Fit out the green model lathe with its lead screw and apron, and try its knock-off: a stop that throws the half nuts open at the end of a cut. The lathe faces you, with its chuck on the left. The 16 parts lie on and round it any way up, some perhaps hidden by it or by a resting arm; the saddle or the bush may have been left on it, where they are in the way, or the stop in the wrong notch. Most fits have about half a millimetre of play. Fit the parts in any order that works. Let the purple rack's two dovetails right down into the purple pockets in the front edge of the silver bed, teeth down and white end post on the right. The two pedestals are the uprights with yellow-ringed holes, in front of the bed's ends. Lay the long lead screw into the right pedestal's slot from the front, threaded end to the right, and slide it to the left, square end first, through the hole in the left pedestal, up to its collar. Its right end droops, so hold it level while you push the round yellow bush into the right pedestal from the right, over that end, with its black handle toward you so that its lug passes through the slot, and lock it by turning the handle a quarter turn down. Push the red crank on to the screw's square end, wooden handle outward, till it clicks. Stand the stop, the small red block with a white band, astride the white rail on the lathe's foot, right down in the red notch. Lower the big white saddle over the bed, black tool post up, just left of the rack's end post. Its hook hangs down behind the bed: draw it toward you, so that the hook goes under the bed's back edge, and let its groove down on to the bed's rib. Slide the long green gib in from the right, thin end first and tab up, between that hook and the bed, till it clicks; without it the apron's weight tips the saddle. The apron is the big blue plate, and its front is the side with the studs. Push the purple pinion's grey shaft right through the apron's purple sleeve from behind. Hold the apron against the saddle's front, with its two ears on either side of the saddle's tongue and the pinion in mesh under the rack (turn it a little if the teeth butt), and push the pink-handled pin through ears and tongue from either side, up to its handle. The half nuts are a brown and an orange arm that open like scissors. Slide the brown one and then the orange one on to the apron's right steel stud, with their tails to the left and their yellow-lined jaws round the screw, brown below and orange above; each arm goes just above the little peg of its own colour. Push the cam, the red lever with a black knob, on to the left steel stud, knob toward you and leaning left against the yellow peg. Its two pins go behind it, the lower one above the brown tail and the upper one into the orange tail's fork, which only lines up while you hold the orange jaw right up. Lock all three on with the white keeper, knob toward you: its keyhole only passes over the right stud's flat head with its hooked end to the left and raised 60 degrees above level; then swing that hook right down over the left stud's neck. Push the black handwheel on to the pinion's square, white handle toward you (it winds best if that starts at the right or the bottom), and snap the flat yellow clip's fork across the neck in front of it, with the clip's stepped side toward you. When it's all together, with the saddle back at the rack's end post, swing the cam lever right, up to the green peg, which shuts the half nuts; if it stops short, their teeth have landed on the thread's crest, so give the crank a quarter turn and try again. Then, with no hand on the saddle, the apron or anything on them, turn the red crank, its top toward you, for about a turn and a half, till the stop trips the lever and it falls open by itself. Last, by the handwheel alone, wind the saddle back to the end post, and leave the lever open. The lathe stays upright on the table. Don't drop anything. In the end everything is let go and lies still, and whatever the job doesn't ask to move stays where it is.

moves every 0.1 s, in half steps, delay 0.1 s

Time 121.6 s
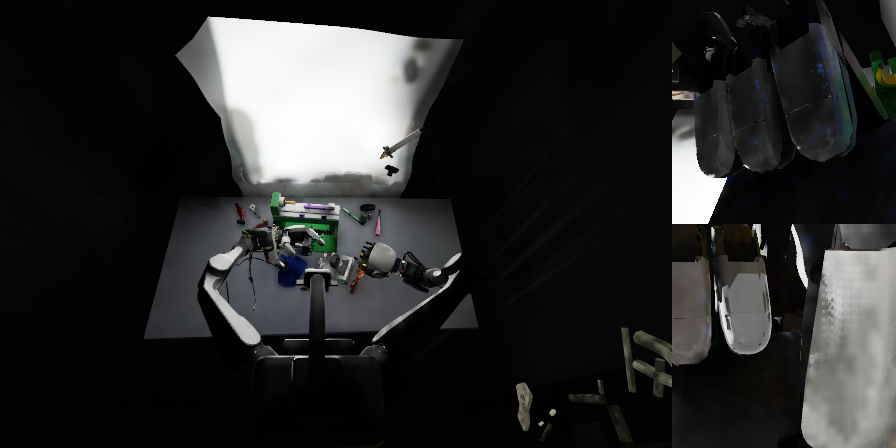C560 R533802381435572478573554458021 L484779388549422461583528549089

R491494511531476492490
R493494513531476492490
R493494513529476492490
R495498516529476492490
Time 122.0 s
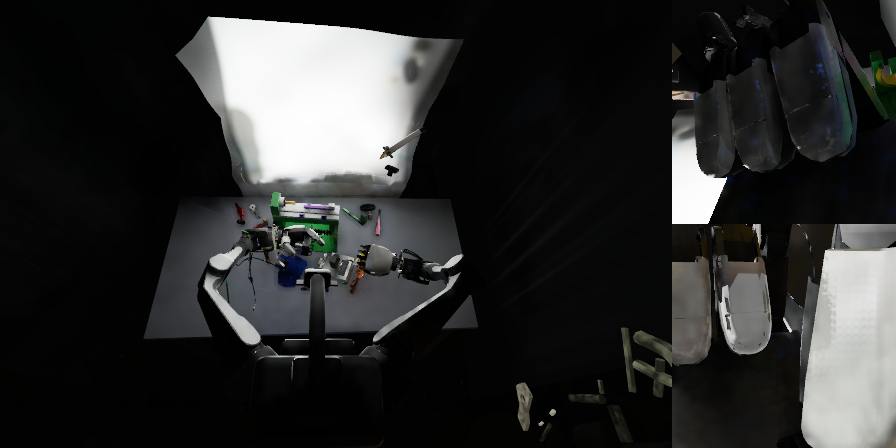C560 R531802382443580482582555484021 L484779388549422461583528549089

R495498516531476492490
R497498514518486495490
R499496510506496498490
R502496504
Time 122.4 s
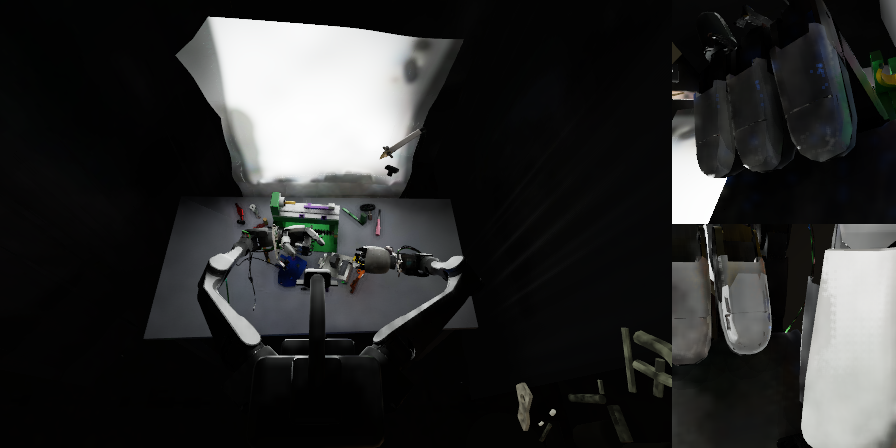C560 R530802384448585487585552501021 L484779388549422461583528549089

R502498502
hold
R500500506512490497490
R499502512525480492490
R499502518531478490490
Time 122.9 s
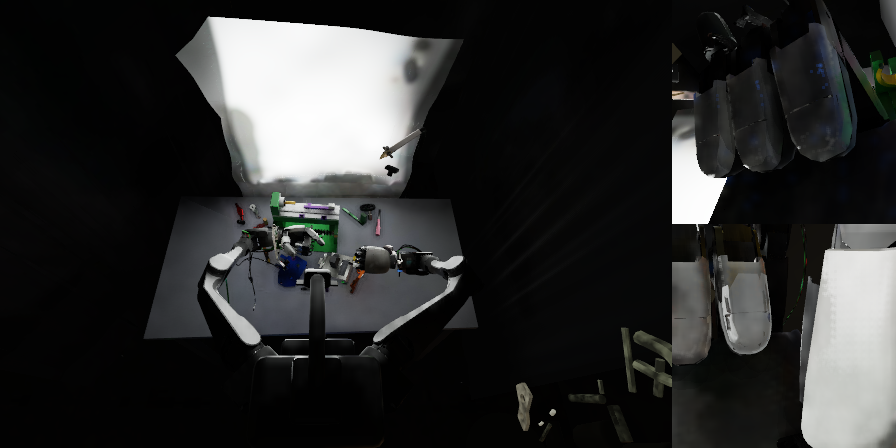C560 R530802384452587490586549511021 L484779388549422461583528549089

R498502520531478490490
R500504522531478490490
R500504524531478490490
R502506526529478488490
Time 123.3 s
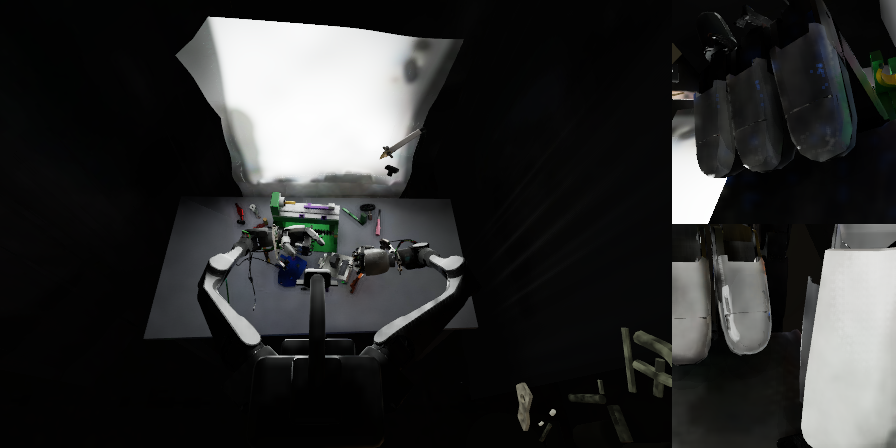C560 R530804388460591502586537535020 L484779388549422461583528549089

R502506526529478488490
R502506530531478488490
R502506530531478488490
R503506534529480486490
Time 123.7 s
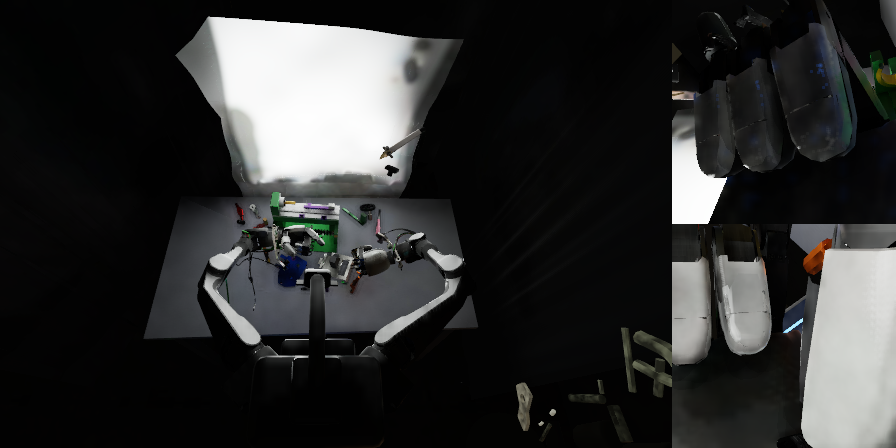C560 R531805392467593516581519556020 L484779388549422461583528549089

R503506534529480486490
R503506536531478486490
R503506538529478486490
R503506540529480486490
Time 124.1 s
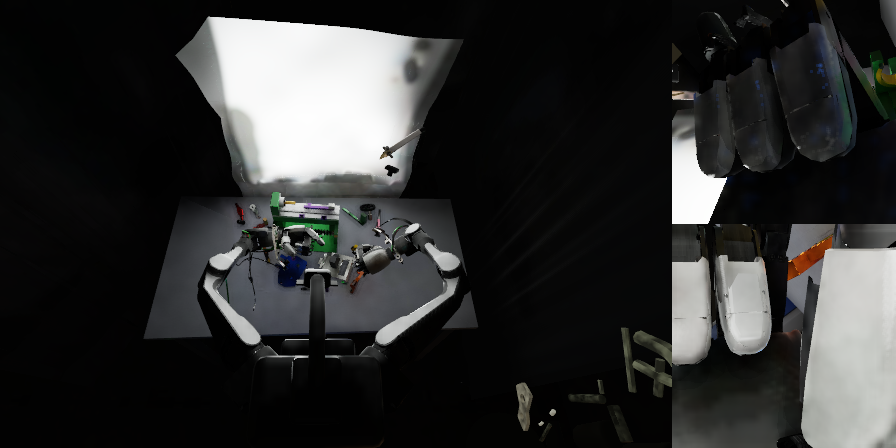C560 R532808398474592530571497571020 L484779388549422461583528549090

R501506542529480486490
R501504542529480484490
R499504542529480484490
R495502540529478484490
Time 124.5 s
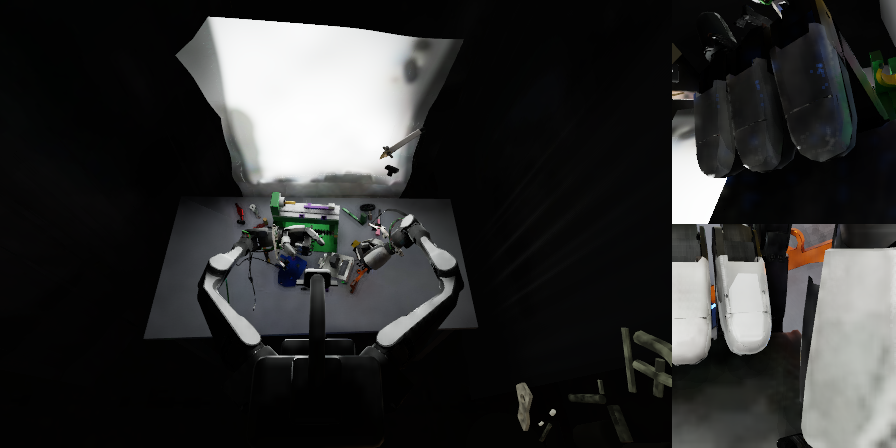C560 R533809405478587544557475578020 L484779388549422461583528549090

R495502540527478484490
R491500539527476486490
R489500539527476486490
R483500537525476486490
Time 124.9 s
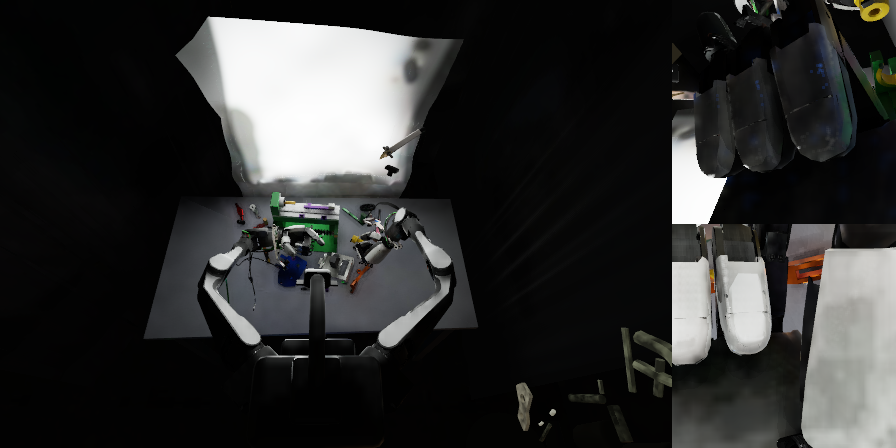C560 R532810412479580556539454580020 L484779388549422461583528549090

R481500533525476484490
R478500528523476488490
R478498522519478491490
R480500519515484491490
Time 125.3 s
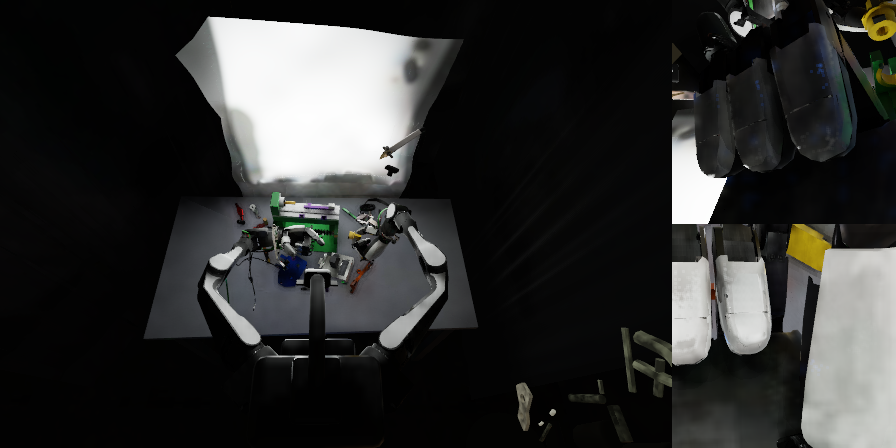C560 R530810417476573564520439577020 L484779388549422461583528549090

R487498511508492495490
R487498509508492499490
R487500507510488497490
R485500509510486495490
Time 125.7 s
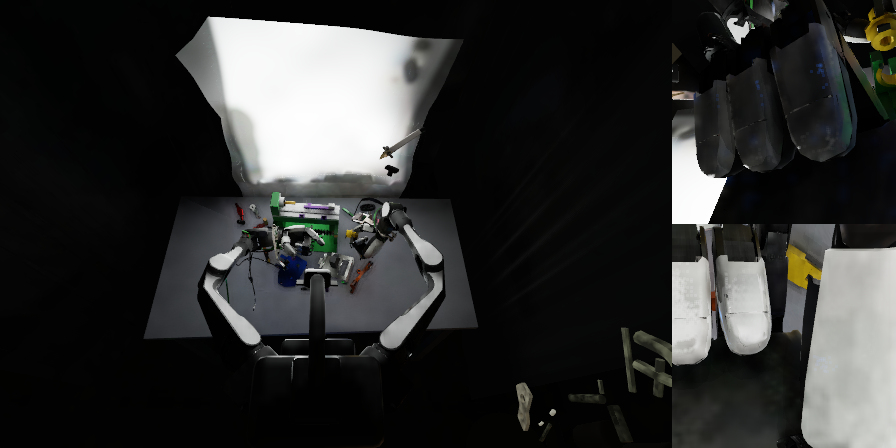C560 R528811419474569567512433574020 L484779388549422461583528549090

R483498509510486495490
R483498507508490497490
R490498505504494498490
R496500502
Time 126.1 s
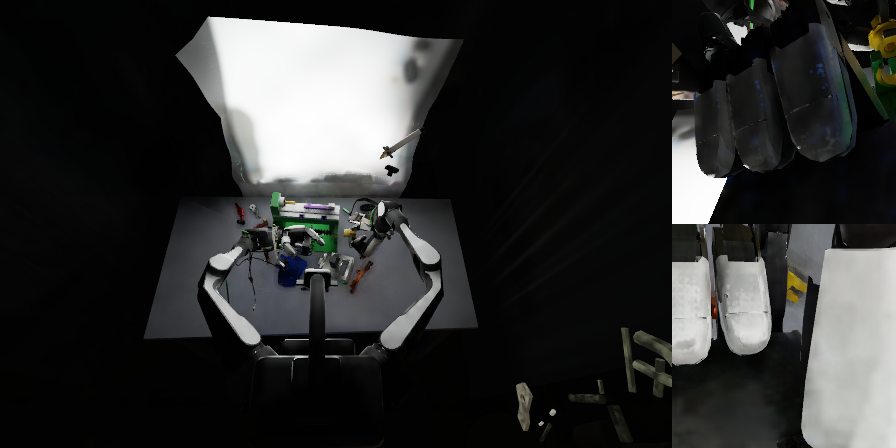C560 R526810421471566569505429570020 L484779388549422461583528549090

hold
hold
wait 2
R494498502496500502490
R488498501492500503490
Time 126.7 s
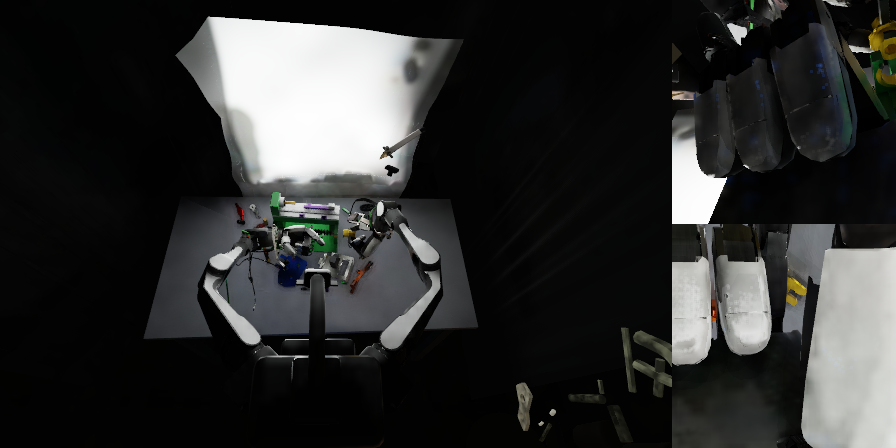C560 R525811421470567568504429571020 L484779388549422461583528549090

R484498501490500503490
R482498501490500503490
R482500501490500503490
R484500503492500503490
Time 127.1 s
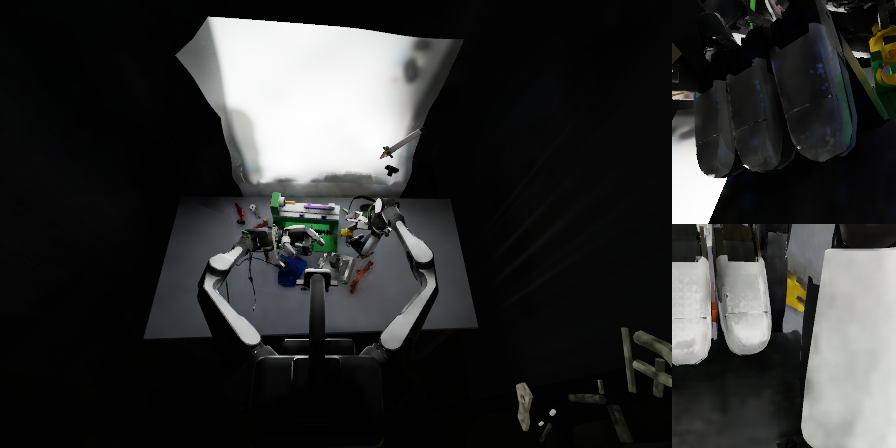C560 R522810421469571564505435575020 L484779388549422461583528549090

R490500501
R496498502
hold
hold
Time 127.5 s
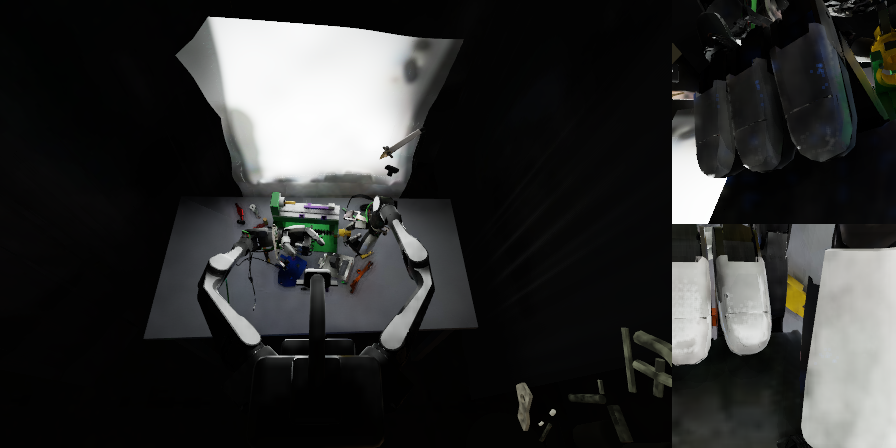C560 R521810421468571562506436577020 L484779388549422461583528549090

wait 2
R500502500504500498490
R498506500508500497490
R494502500504498500490
R492500499
R496500502498500500490
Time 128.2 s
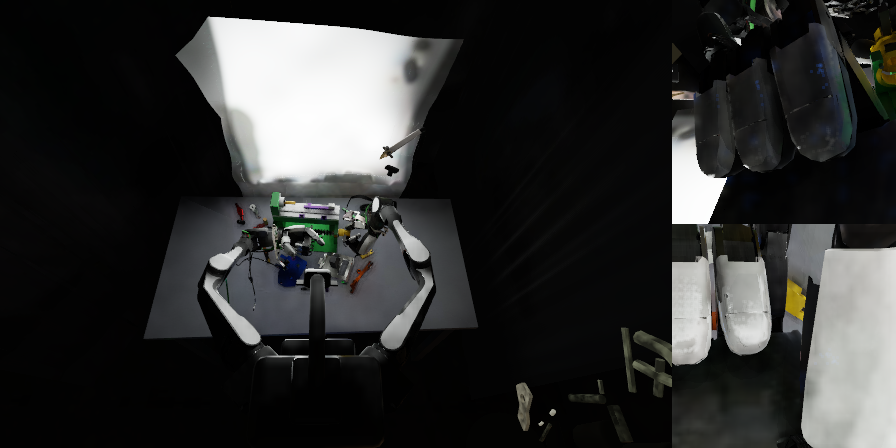C560 R520810421468570564506434575020 L484779388549422461583528549090

hold
R500500500
R502500500504500498490
R502502498508500499490
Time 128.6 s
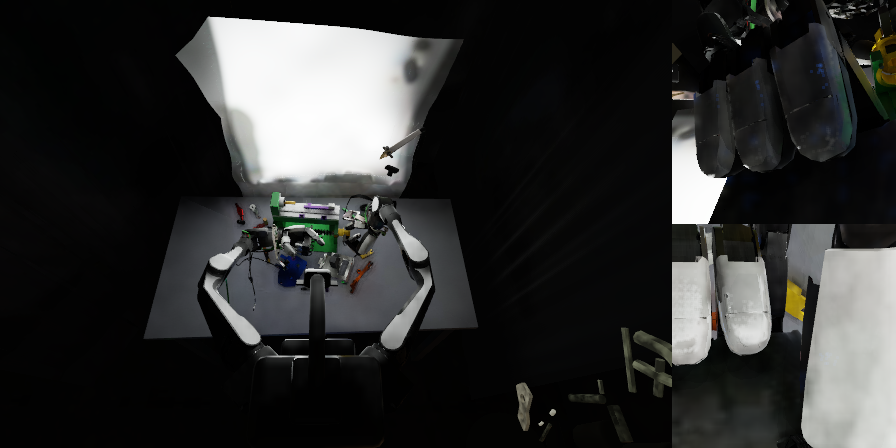C560 R520810421468570564505434575020 L484779388549422461583528549090

R500502496508500499490
R502502496508500499490
R500502496508498499490
R498504496
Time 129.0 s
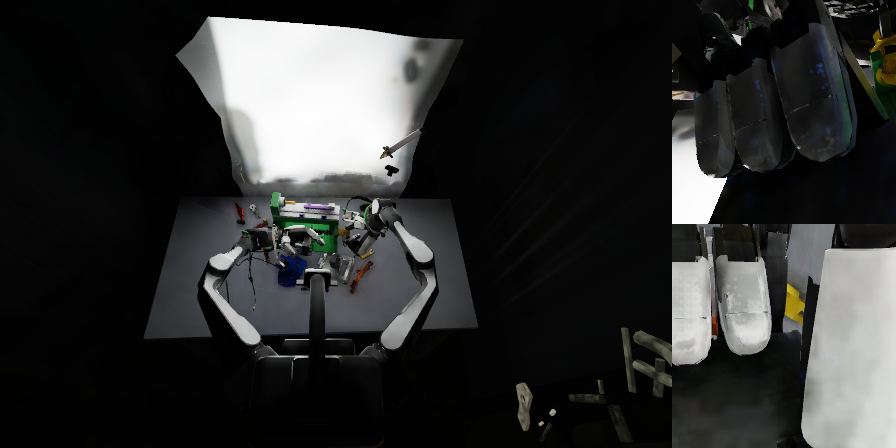C560 R520810421468567568505430571020 L484779388549422461583528549090

R496504496500500500490
R498502498496500502490
R498502502492500501490
R498500504492500501490
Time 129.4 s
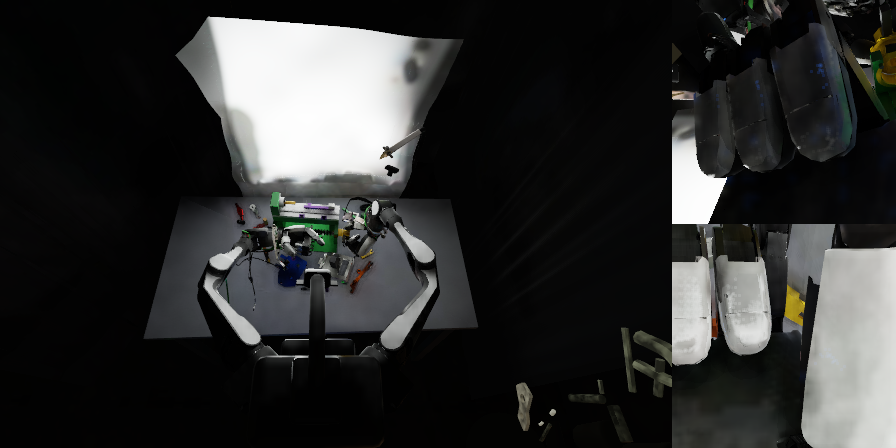C560 R520810421468567566505431572020 L484779388549422461583528549090

R498502504492500499490
R500502502
R502500504
R498500502502502498490
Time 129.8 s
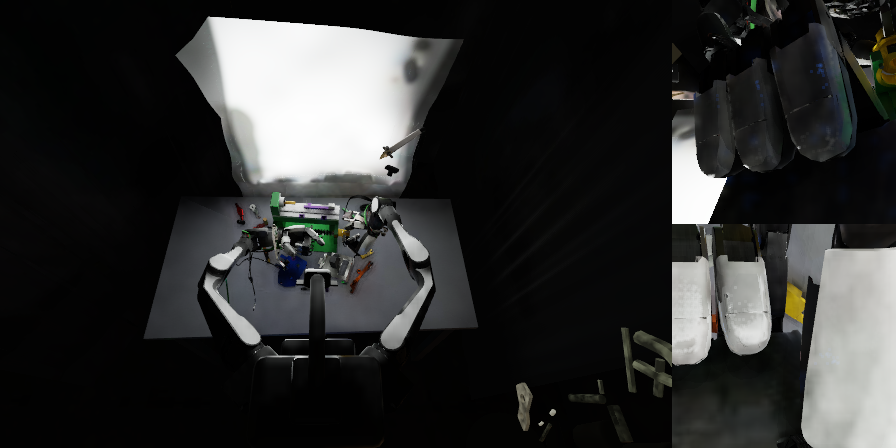C560 R520811421468570564505434575020 L484779388549422461583528549090

R494500502504502498490
R492498499
R496498500
hold
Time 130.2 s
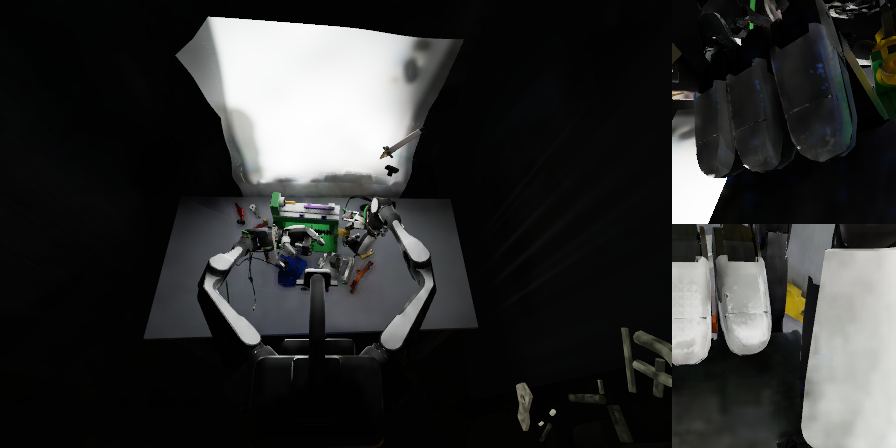C560 R520810421469570565505433574020 L484779388549422461583528549090

hold
hold
hold
hold
hold
